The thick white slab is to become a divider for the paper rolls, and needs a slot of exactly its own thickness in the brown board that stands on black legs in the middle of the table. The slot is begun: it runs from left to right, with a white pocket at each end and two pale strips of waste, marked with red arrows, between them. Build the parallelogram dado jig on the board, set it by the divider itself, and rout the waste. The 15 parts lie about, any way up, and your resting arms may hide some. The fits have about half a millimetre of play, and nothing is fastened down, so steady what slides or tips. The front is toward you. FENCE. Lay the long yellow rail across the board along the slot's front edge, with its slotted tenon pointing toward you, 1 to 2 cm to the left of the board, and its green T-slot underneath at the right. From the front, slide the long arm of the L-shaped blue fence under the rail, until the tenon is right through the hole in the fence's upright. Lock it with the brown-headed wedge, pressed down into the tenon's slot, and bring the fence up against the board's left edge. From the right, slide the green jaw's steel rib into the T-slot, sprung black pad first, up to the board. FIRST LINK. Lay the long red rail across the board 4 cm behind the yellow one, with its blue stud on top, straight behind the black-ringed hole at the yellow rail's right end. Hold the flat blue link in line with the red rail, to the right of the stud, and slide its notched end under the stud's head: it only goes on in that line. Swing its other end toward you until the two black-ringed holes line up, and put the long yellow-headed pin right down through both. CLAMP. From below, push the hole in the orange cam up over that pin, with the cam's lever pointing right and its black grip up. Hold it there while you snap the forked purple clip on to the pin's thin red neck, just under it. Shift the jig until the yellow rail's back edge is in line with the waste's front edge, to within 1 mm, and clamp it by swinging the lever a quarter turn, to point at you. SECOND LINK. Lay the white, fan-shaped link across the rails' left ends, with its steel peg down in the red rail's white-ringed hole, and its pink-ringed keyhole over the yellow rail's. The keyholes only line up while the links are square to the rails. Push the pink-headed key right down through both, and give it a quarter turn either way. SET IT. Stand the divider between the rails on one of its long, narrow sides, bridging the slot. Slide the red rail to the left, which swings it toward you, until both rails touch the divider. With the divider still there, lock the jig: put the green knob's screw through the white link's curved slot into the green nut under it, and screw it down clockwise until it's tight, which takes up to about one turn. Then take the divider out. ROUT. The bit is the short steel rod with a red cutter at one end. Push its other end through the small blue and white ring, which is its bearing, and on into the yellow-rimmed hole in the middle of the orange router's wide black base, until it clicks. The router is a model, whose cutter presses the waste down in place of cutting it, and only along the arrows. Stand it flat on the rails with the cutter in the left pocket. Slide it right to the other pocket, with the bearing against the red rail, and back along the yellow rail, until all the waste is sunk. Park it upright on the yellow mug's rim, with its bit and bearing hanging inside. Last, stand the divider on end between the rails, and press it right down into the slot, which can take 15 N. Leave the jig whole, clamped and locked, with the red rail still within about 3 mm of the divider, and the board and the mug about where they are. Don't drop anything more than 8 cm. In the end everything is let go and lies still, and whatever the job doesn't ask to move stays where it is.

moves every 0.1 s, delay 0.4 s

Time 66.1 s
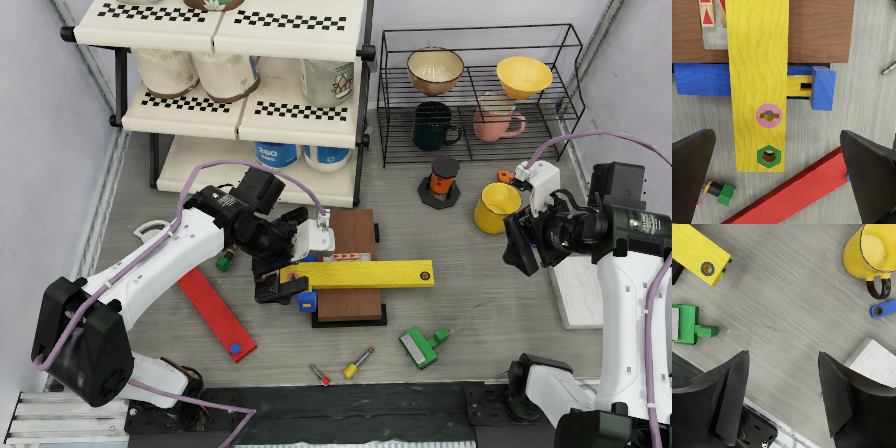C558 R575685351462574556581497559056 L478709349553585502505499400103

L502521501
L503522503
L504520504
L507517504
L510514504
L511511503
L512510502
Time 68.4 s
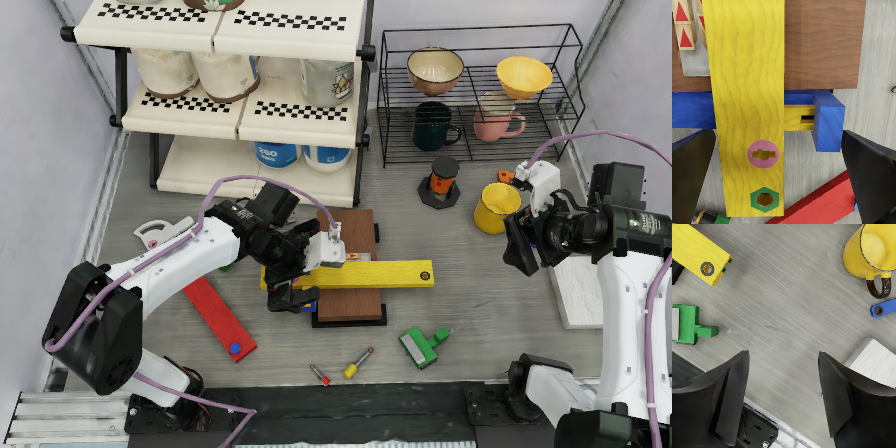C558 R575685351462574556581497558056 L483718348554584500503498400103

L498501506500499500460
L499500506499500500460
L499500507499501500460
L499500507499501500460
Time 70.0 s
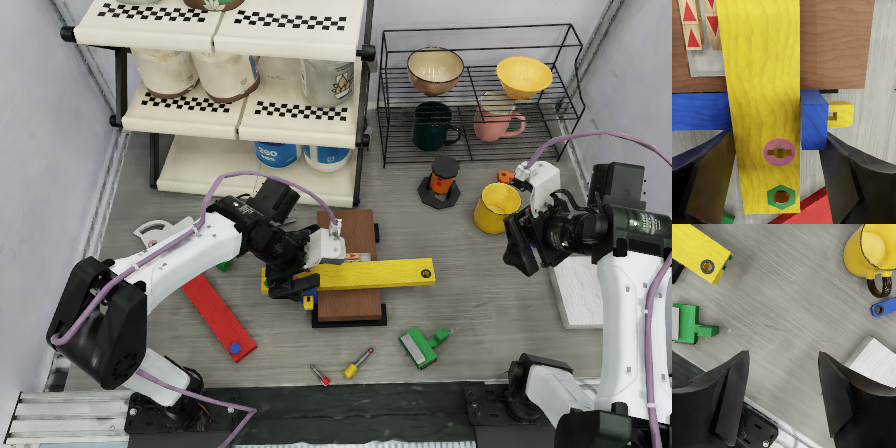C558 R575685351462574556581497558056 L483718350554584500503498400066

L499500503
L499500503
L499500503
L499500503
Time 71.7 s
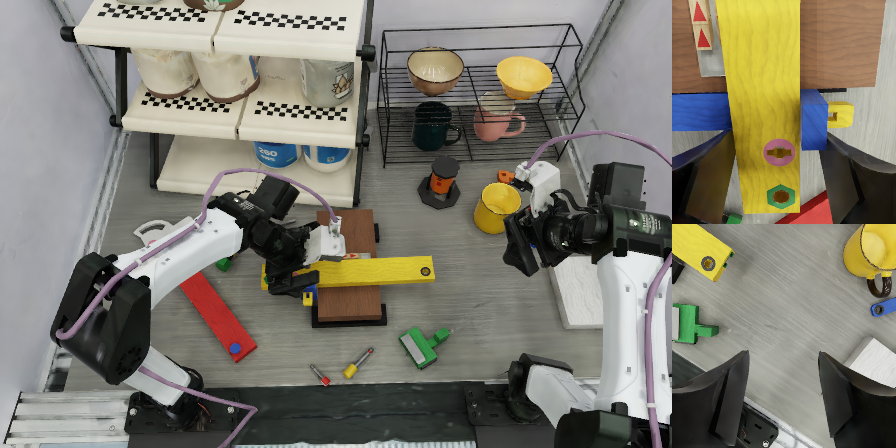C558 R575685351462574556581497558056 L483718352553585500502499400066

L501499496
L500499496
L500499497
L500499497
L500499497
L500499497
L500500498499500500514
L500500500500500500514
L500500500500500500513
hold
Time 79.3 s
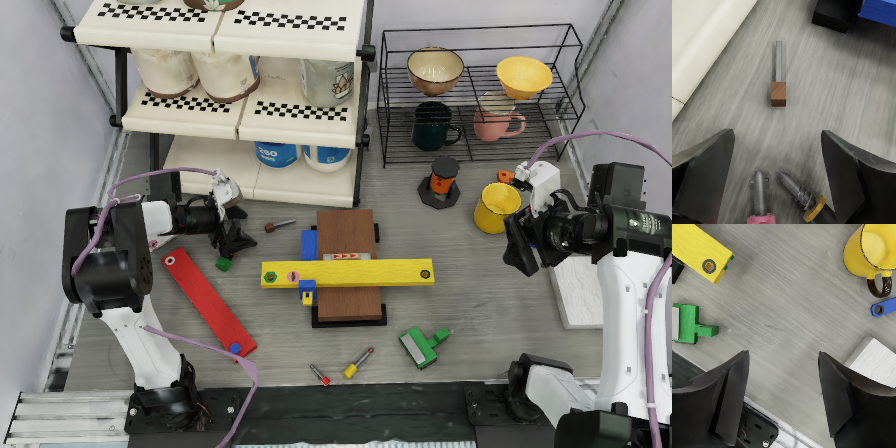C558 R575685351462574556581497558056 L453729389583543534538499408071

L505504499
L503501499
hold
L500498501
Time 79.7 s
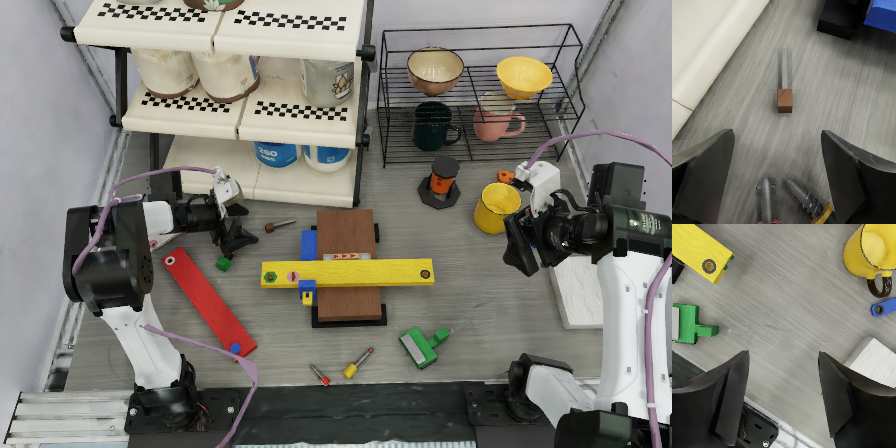C558 R575685351462574556581497558056 L453729390584541535538500408071

L499498501
L499498501
L499498501
L499498502
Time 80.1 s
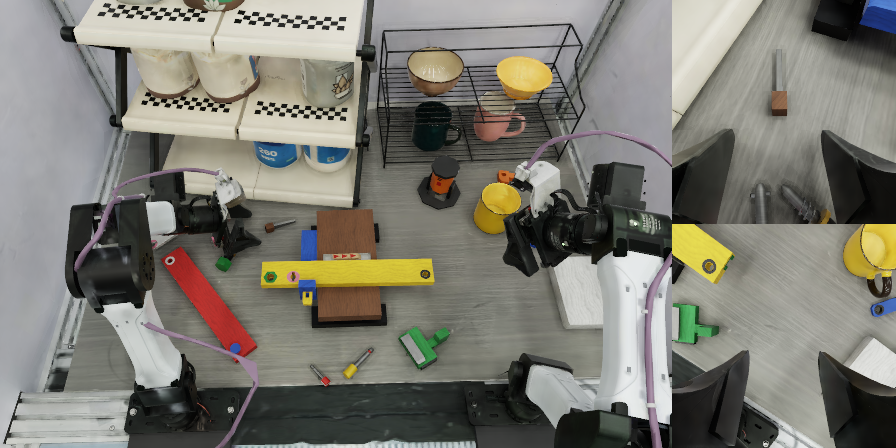C558 R575685351462574556581497558056 L455730389585541533537498407071

L499498502
L499498502
hold
hold
hold
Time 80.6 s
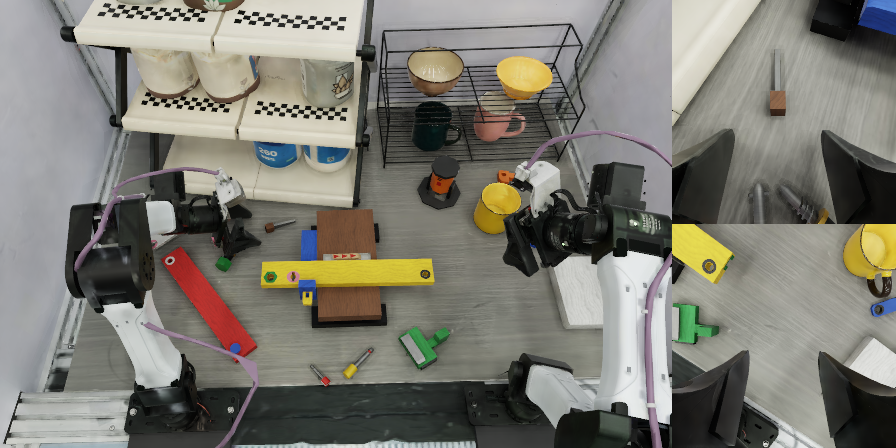C558 R575685351462574556581497558056 L455730389585541533537497407071

hold
L505505502501499500474
L510509503501498500474
L511510504501498500482
L513514502
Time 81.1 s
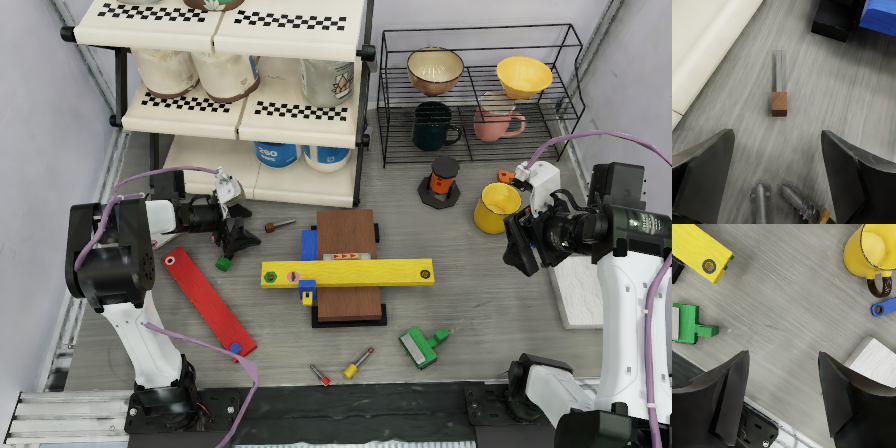C558 R575685351462574556581497558056 L455730389585541533537497407071

L510516501499497501500
L508516501498496501500
L506516501498496502500
L505515502498496502500
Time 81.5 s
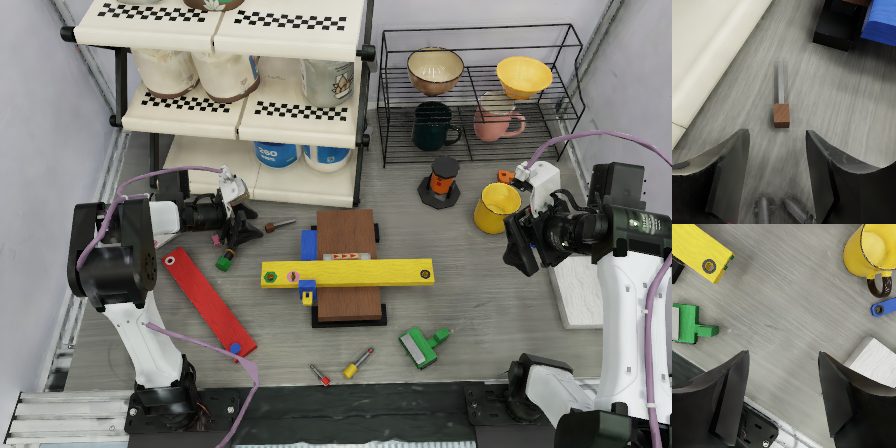C558 R575685351462574556581497558056 L457729391586539533536500407046

L505515502498496502500
L505515502498496502500
L504515501498496502500
L501514500498496503500
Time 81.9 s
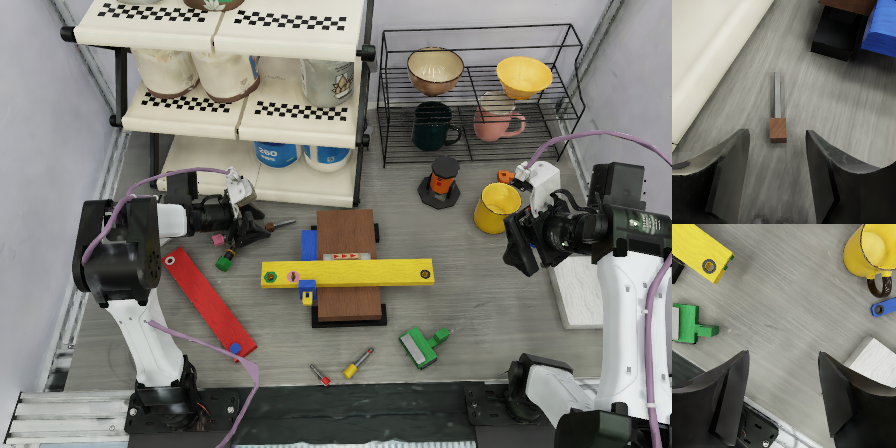C558 R575685351462574556581497558056 L461731392586538533536499407046

L499513499498496503500
L498512498498496503500
L497512498498497503500
L498512497498497502500
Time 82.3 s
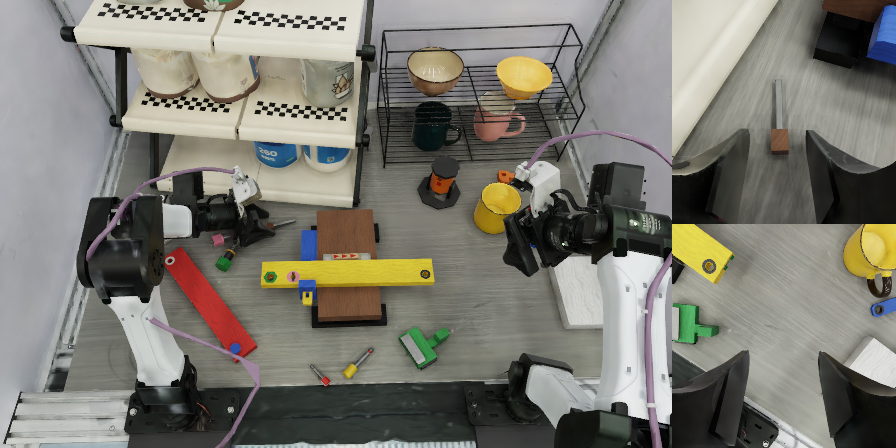C558 R575685351462574556581497558056 L463732393586538533536499407046

L498512497498497502500
L498511497498497502500
L499507499498498502500
L499502501
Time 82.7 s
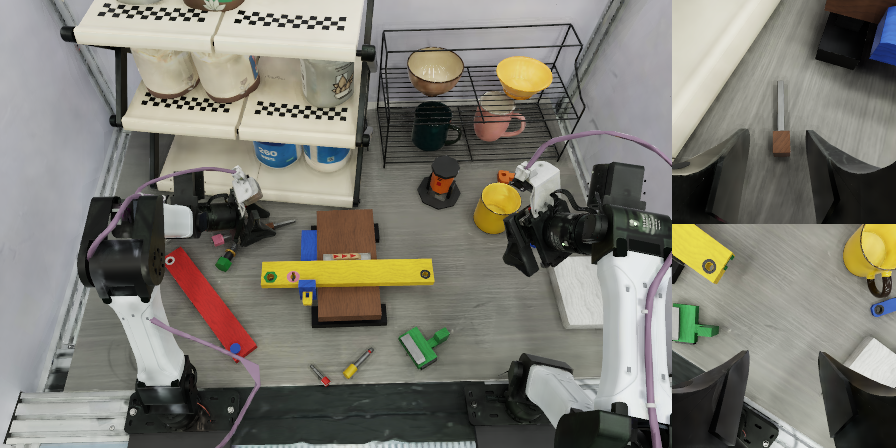C558 R575685351462574556581497558056 L463732393586538534537500407046

hold
hold
hold
hold
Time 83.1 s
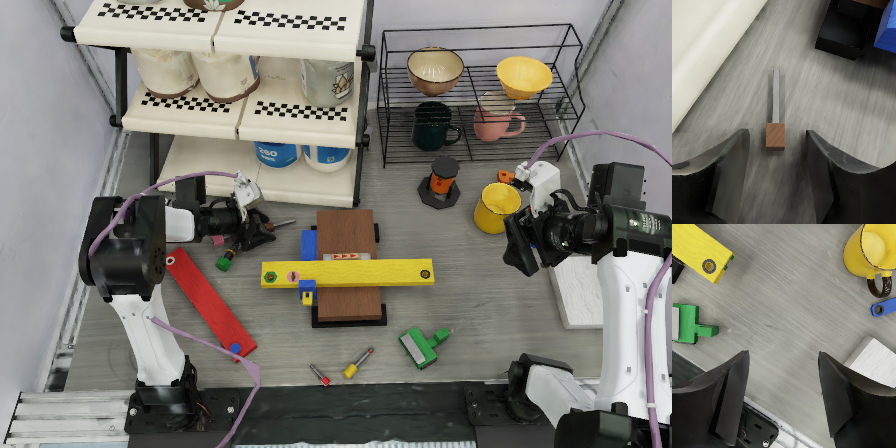C558 R575685351462574556581497558056 L463735392585541535539498408046

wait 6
L500499501501500500460
L500499501501500500460
L500499501501500500467
L500499501500500500487
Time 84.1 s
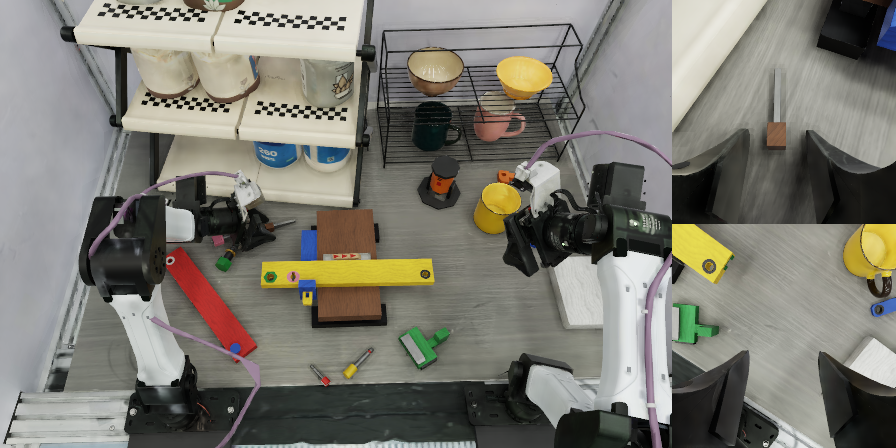C558 R575685351462574556581497558056 L463735392584541535539498408046

L500499501501500500487
L500499501500500499487
hold
hold
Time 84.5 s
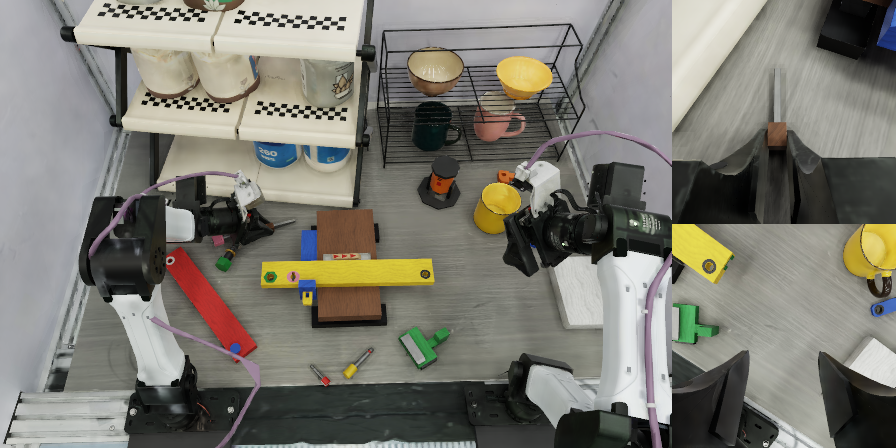C558 R575685351462574556581497558056 L463735392584541535539498408014

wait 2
R482505512503491503500 L500475503504500500490
R464510523507483506500 L500452506508500500490
R439516530510474511500 L500432508507501500490
R422516532513468516500 L500418509505500500490
R413513525514466519500 L500411507
R409509518515466521500 L500415498498501500490
R408506502514465522500 L506421482496502503490
R408501490514465523500 L513425470496504507490
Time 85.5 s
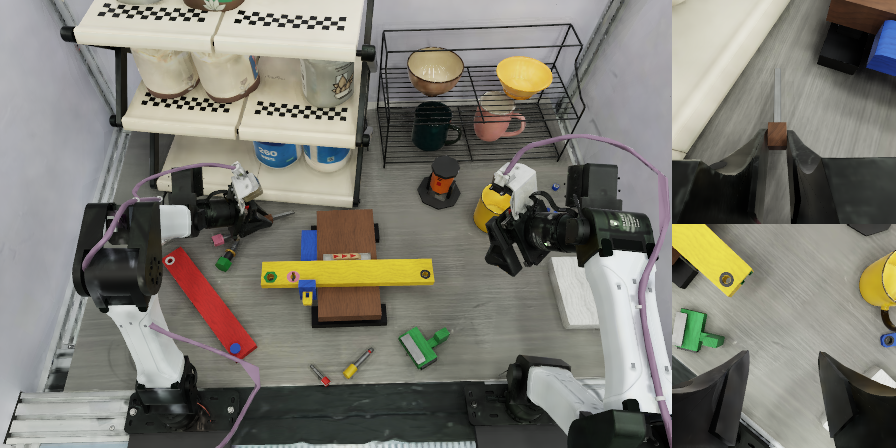C558 R565689354450570551570498571056 L462724395584539537539503408014

R415500477512465522500 L529448451500510518490
R422500468510466522500 L541469440503515528490
R438497468508471519500 L541497432507520537490
R450495469506476517500 L532515431511522542490
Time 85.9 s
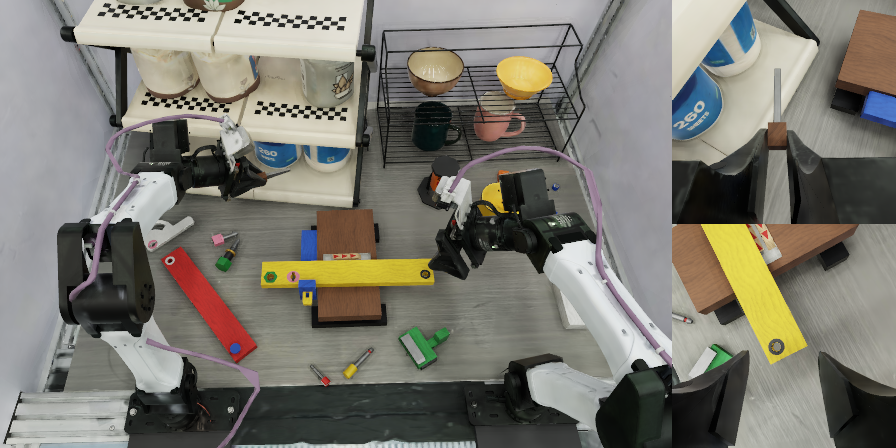C558 R539698355425558532541503591056 L463696399584537539539510408014

R468491482505485513500 L515522436516523544490
R481491490504491509500 L504521441520525544490
R490492497502495506500 L496516447524528542490
R494495498501496504500 L491514451526530541490
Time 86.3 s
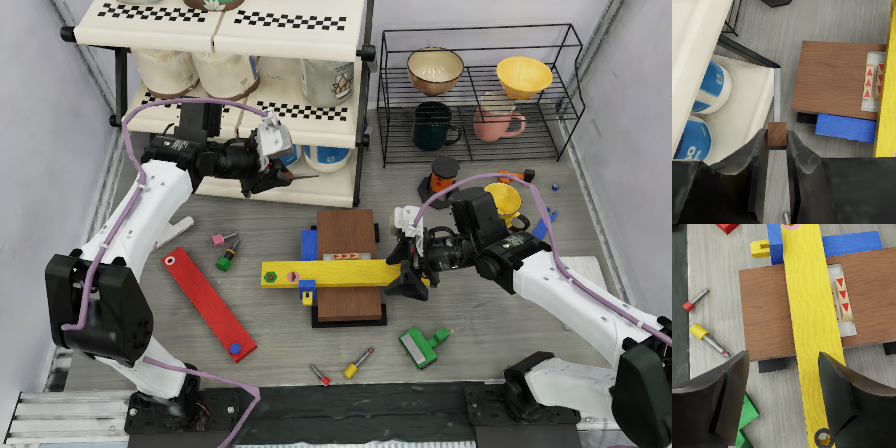C558 R518702344410543508510502599056 L480683384581552526517522404014

R495497496500496503500 L485512456527531540490
R496497496500497503500 L481511458527532539490
R496497497500498502500 L476509462527533539490
R497499498 L474506465527534538490
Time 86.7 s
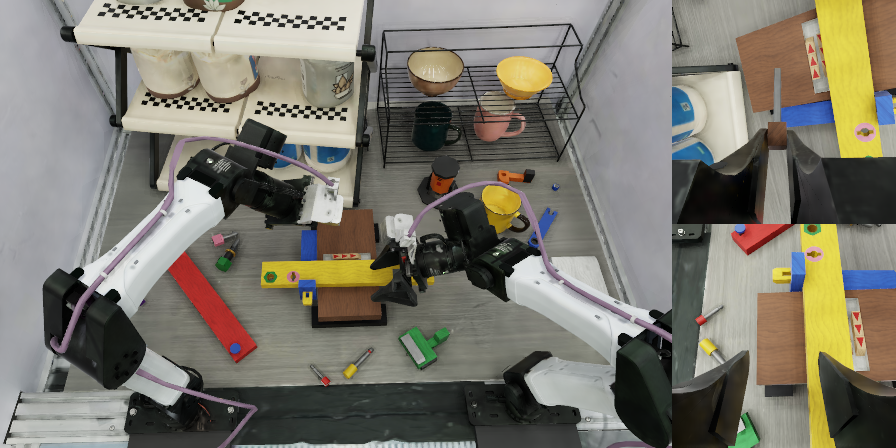C558 R513701341407537502502499600056 L490688365564575516478538410014

R499500498 L472501469528535538490
R500501499 L471499472529535537490
L471499478529534536490
L472501482528533535490
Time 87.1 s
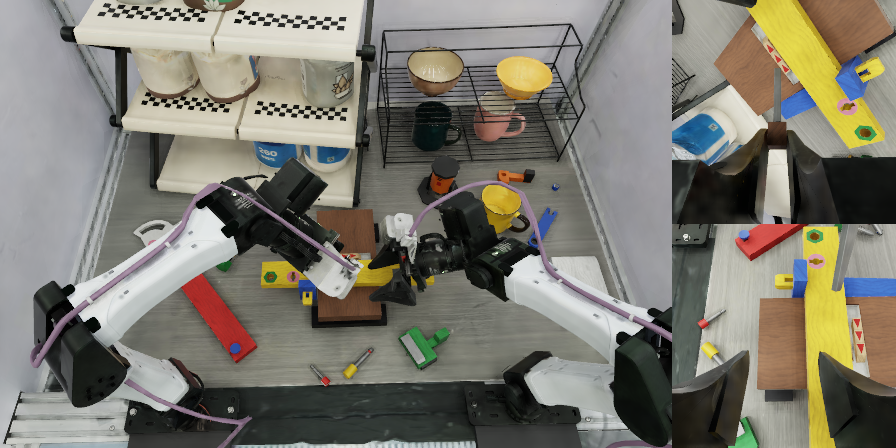C558 R513700341406534500500499600056 L492689351544588518437544436014

R501502500 L474514492521523528490
R501502500 L477527500515514521490
L479524506510506514490
L486512507508503508490
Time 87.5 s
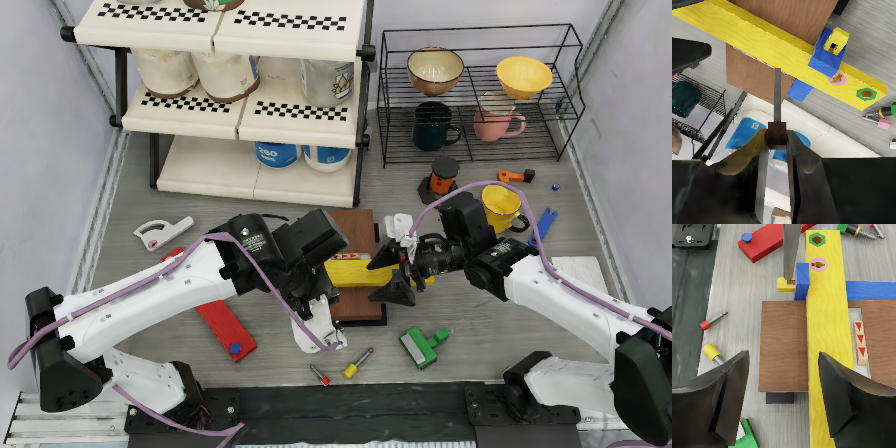C558 R512699341406534500499499600056 L490688340527592527409534475014

L493499508507501503490
L494496507506501502490
L491498506505500503490
L491498505505501504490
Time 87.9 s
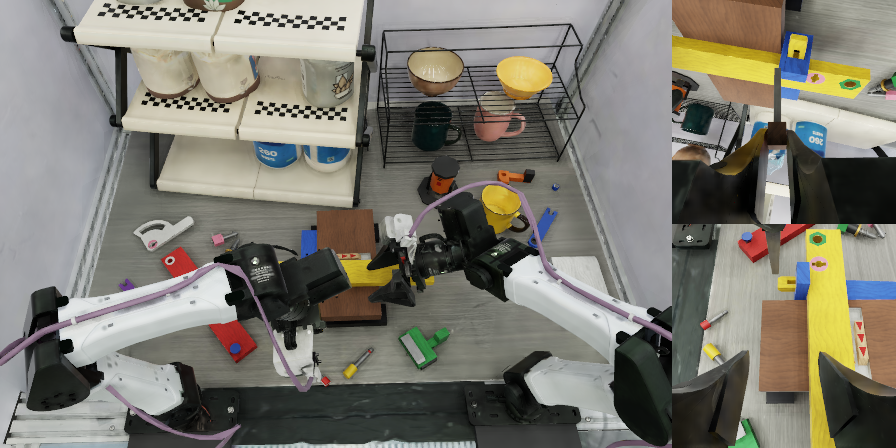C558 R512700341406534500499499600056 L486695336514593533402517493014

L491499504504500504490
L493501502503500503490
L495502501
L496502500
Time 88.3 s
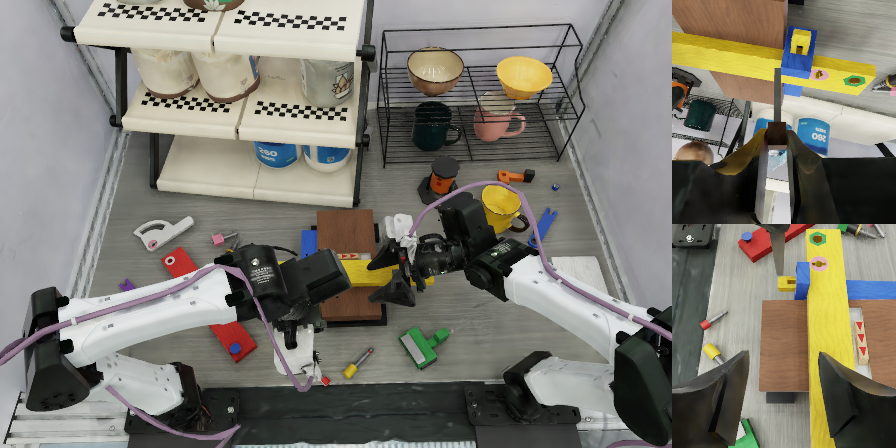C558 R512700341406534500499499600056 L486695337515592535402518494014

hold
hold
hold
R497501504490505495500 L497510501
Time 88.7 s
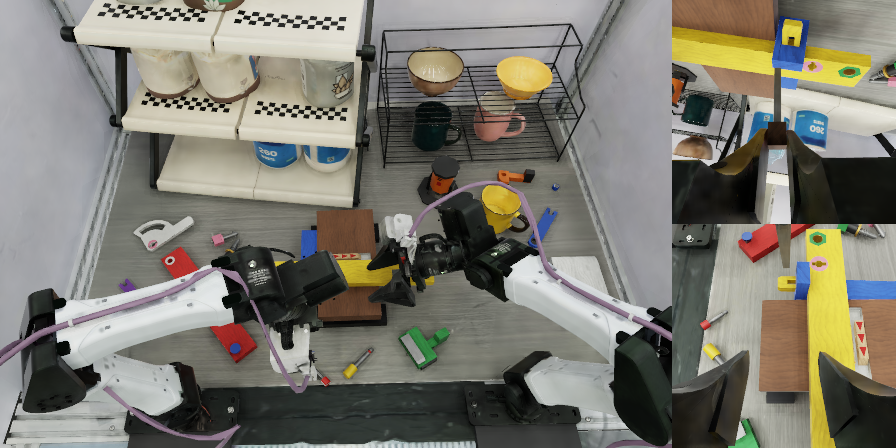C558 R512700341406534500499499600056 L485695338513592538401516495014

R495501509480511491500 L494519504500498501490
R491499514469518485500 L495523505
R487492520464524483500 L500519507
R487490520462528480500 L505509507501499497490
R489495517460532478500 L507503506501499497490
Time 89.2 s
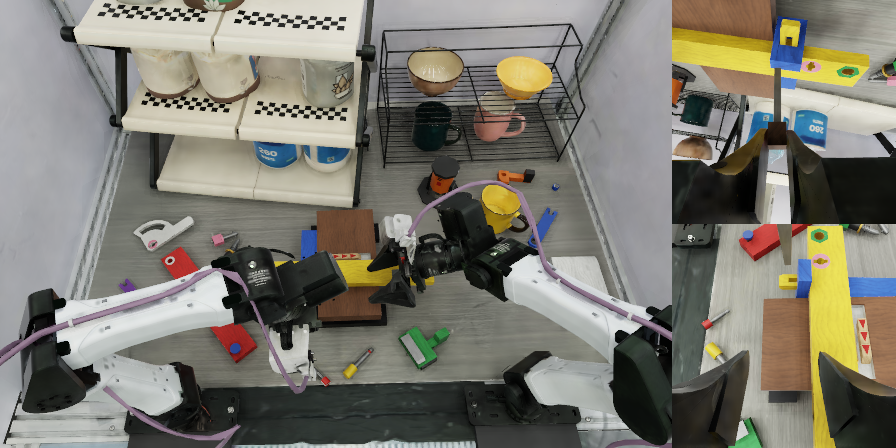C558 R512701340407536499501504600056 L484696338512592538401515495014

R491498514460534475500 L506500505501500497490
R493499512460536474500 L504500504
R493499512463539473500 L504500504
R495500511465541472500 L503500504
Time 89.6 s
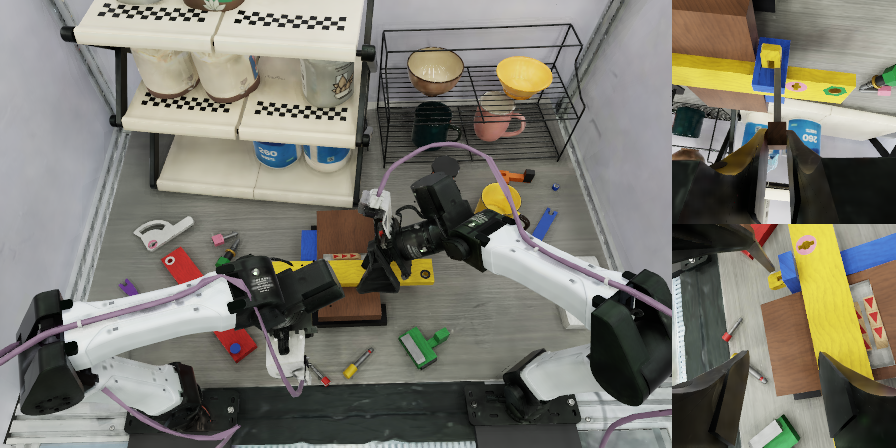C558 R508701346414551501522536591056 L482702338509592538401512494014

R496501509468542470500 L502500503
R497501509470543469500 L502501501
R499502509474545467500 L502501500
R501503508477546466500
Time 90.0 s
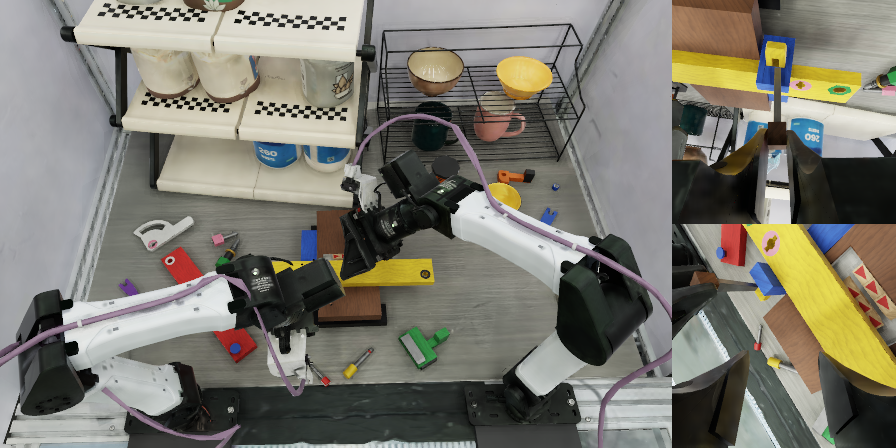C558 R503702350430572501558555560056 L482702339511592538401514494014

R505504507482548465500
R508505507486548463500
R511511507491546464500
R513517507495543465500
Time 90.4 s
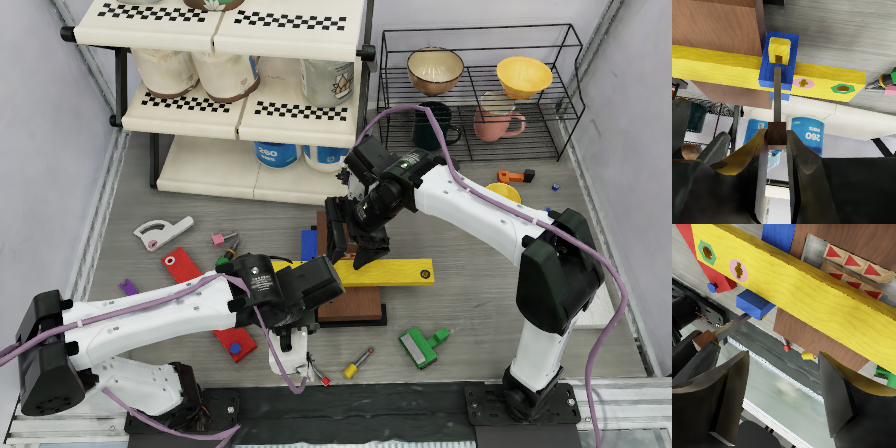C558 R499703353454589499588545517056 L483702340512591539401515494014

R516526504498531474500
R516531503501520482500
R514520504503511490500
R510511505504506494500
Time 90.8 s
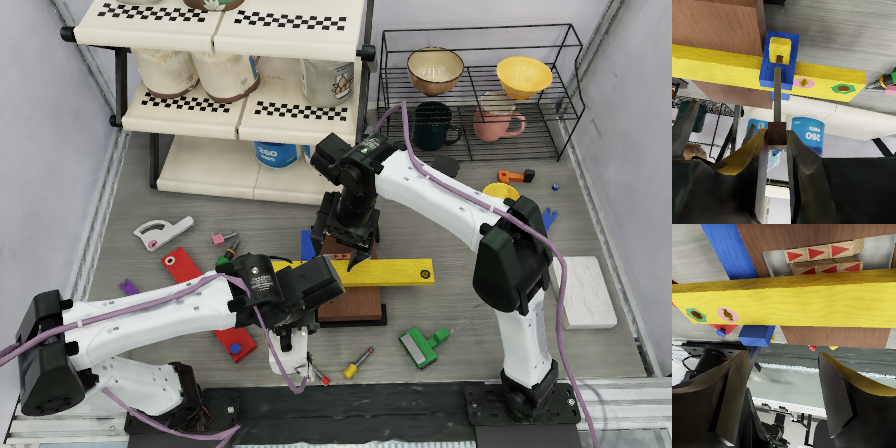C558 R497707356483599497595515474056 L483702340512591539401515494014

R504500508505503497500
R503497508505502498500
R504497506504501498500
R504497506504501498500
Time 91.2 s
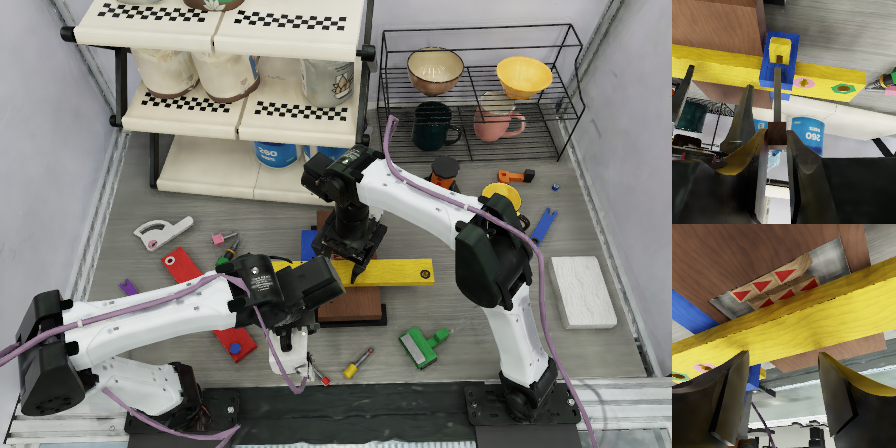C558 R501716354501600494589497455056 L483702340512591539401515494014

R503497505504501498500
R502496504503500499500
R501496502
R500496501
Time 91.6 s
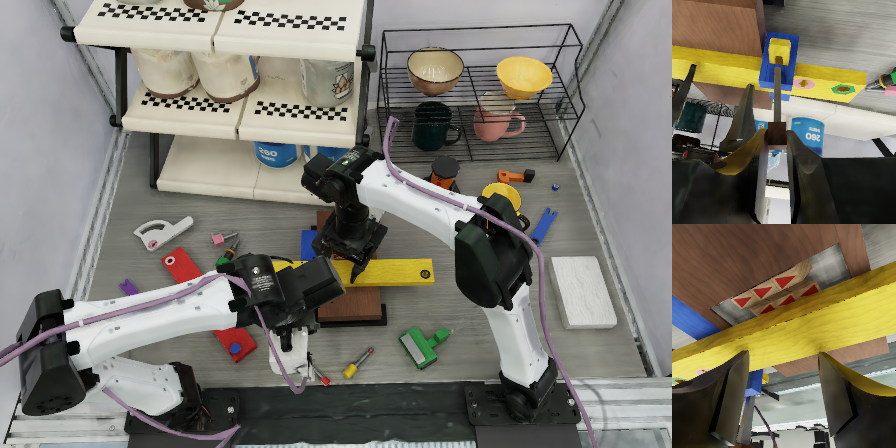C558 R501716355501600495589497454056 L483702340511591539401515494014

R499496500
R499496500
R499496499
R499496499
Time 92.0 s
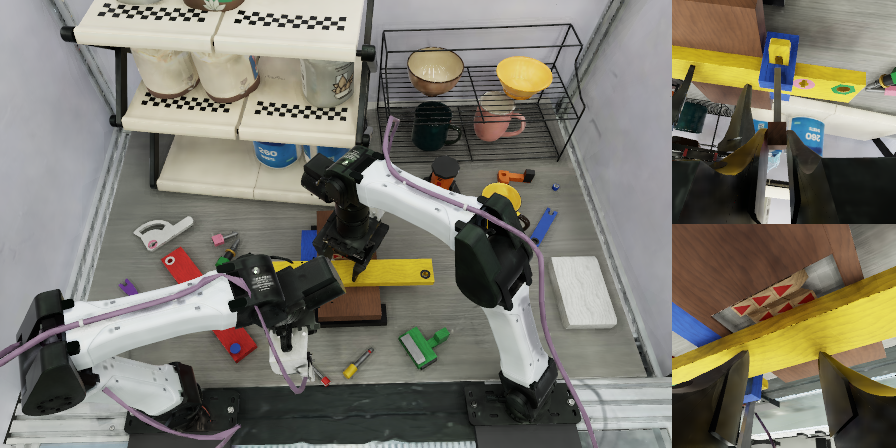C558 R502716356503600498588496453056 L483702340511591539401515494014

R499496500
R499496500
R499497499
R499498500
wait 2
